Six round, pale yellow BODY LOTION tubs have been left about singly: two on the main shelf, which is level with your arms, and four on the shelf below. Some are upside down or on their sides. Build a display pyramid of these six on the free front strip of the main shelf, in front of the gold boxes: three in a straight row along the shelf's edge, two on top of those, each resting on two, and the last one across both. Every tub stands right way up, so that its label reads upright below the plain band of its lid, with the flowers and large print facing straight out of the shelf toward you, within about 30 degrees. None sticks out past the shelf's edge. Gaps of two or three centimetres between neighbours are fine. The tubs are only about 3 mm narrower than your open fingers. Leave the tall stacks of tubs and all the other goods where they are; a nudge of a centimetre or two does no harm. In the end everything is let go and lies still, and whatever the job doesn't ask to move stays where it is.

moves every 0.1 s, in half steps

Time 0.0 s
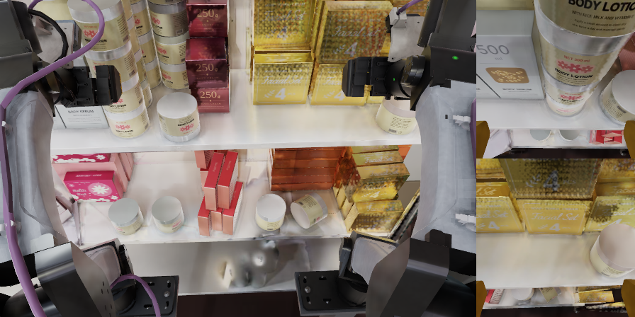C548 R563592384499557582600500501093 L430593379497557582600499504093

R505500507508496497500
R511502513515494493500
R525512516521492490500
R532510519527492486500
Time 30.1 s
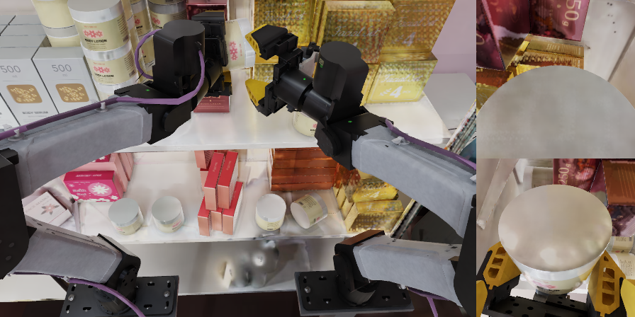C548 R503586391432497573503600507092 L492587402530512595492402515090

R479492536496498498500
R483496533
R487500531496500498500
R489502529
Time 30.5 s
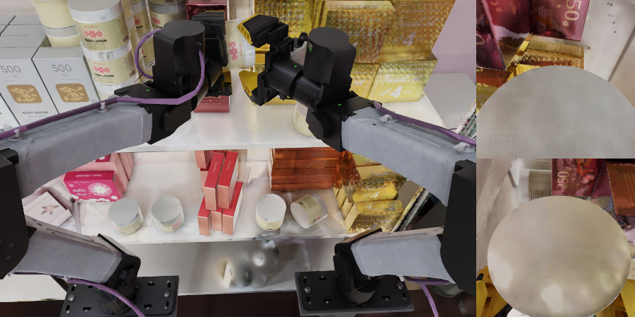C548 R500585397431499573504600505092 L492587402530512595492402515090

R491498529498502500500
R496500520
R498498518500502500500
R499496516
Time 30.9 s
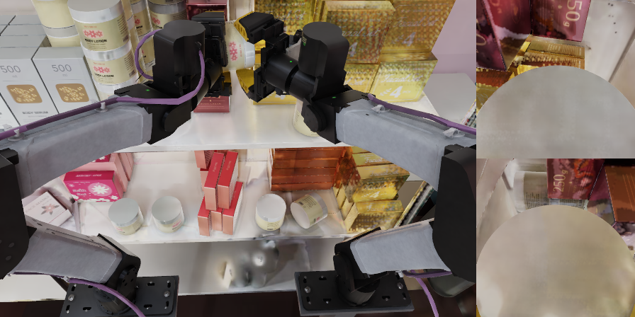C548 R499586400431501573505600503092 L492587402529513595492402516090

R498496520500502500500
R501496516
R501498516
R500498518500502500500
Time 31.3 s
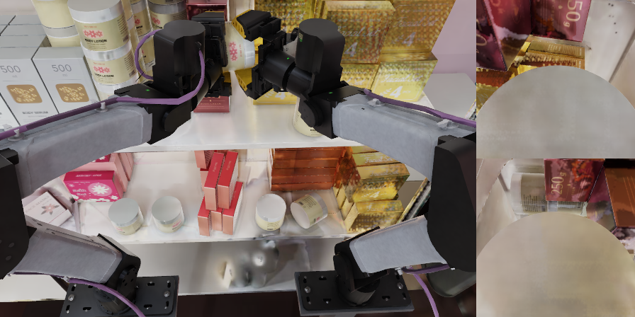C548 R498586402431502573505600502092 L492587402529513595492402516090

R500500520
R503500516
R505500510
R505496508
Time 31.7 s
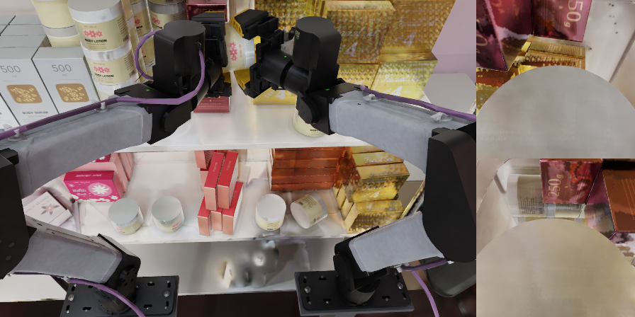C548 R498587404431503572505600501092 L492588402529513595492402516090

R507494507
R507494509
R505496507
R504496504
R504494502
R504494502
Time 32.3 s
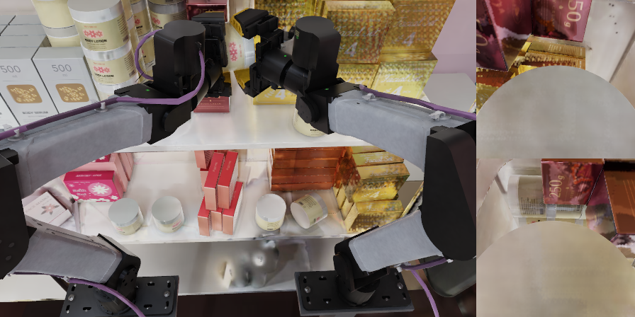C548 R498587404431503573505600501092 L492588402529513595492402516090

R504496502
hold
hold
hold
hold
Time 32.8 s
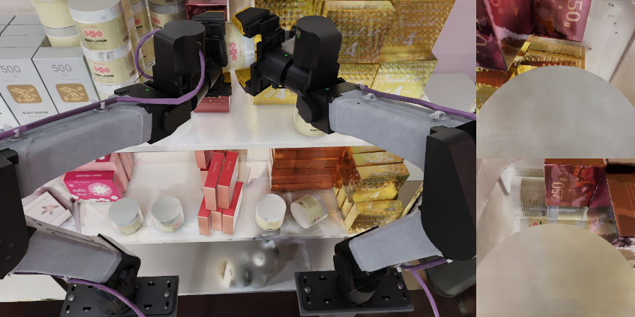C548 R498586404432502573505600502092 L492587402529513595492402516090

R500500500498500500481
R500500500498500500481
R500502500498500500484
R500502500498500500484
R500502500498500500484
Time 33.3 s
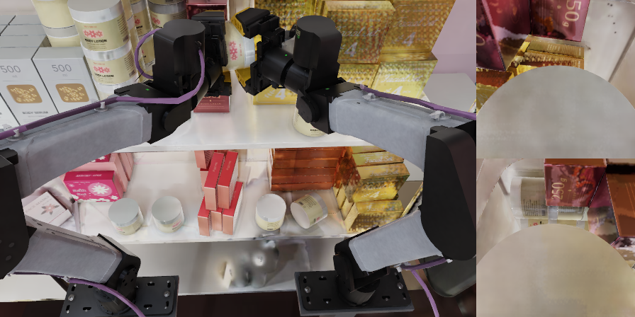C548 R498586404432502573505600502090 L492587402529513595492402516090

L502502500500500500514
hold
hold
hold
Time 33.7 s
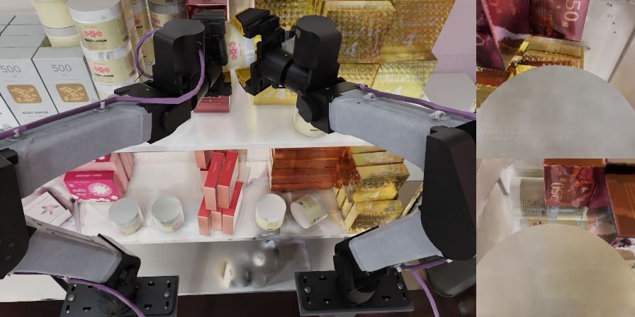C548 R498586405432502573505600502090 L492587402529513595492402516092

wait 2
R500476496508500503490 L503528490492502505500
R503452494515500507490 L504554480485504509500
R503444492519500508490 L506564460485508511500
R503436490521498508490 L507572442483512513500
R505444488522498504490 L501574424487514513500
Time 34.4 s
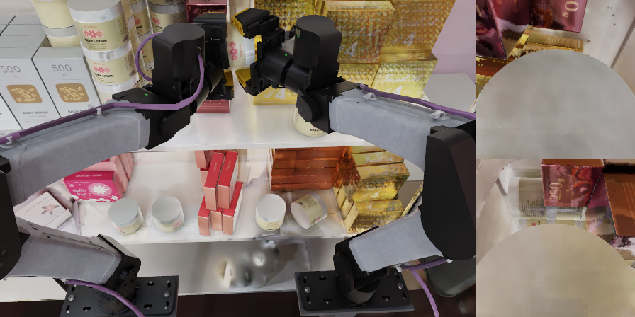C548 R498587405432503573505600501090 L493587398533511594491401514092

R509450487524496500490 L491574417491512515500
R527466488525496488490 L494592427492510527500
R541480488528494478490 L503606442491508539500
R561486489533496469490 L513630461489506553500
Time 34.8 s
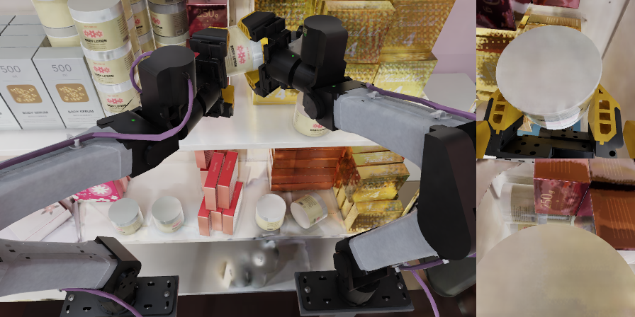C548 R503590407433508574514599502090 L495588388540508591495401510092

R569484486535496463490 L517648469487504561500
R552476478535494471490 L508636479487500555500
R548472476535492469490 L510644483487500557500
R548470476535492467490 L510652483487502561500
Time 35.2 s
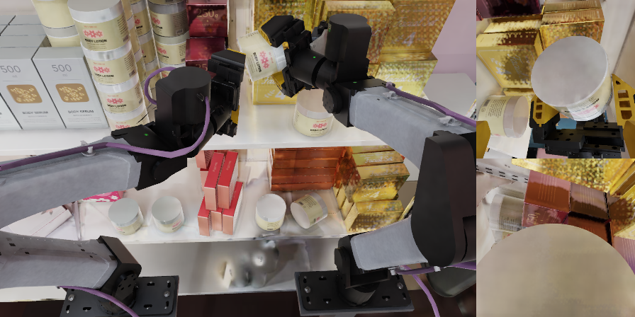C548 R515592408436514576531595509090 L499598385541513590512401509092

R546470478535492471490 L508650481485502559500
R550464478535494469490 L506656478485504561500
R546460476537492467490 L502656478486502563500
R540456475535492469490 L500652478487502561500
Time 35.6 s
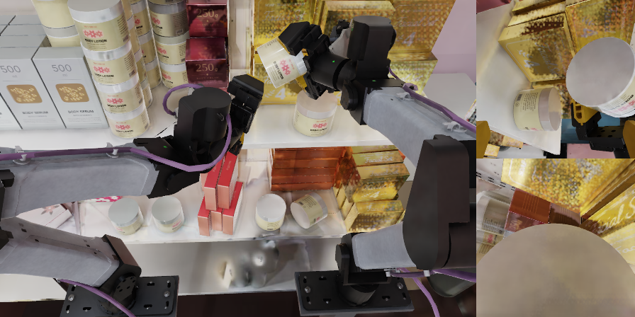C548 R526595408440519578545588513090 L505610383542522588530405509092

R542454480535492469490 L498658476486502563500
R542454480535490467490 L494656475486504563500
R538452481535490469490 L490648477487502561500
R542454484535490465490 L492650477488504563500
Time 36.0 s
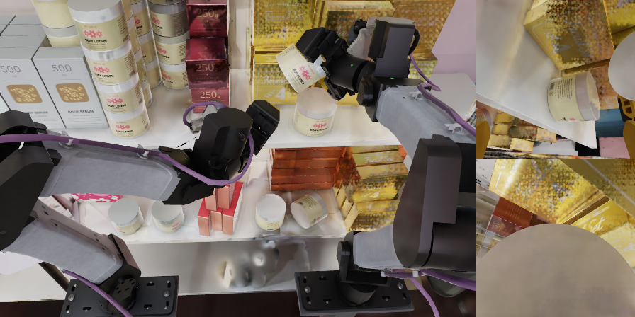C548 R536597408445524580558580516090 L510623381540530586548412509092

R542460484533490463490 L496648478490504565500
R535460485531488467490 L492640479493504562500
R535464487529488466490 L488640479492504564500
R535468489529488464490 L485632483495504562500
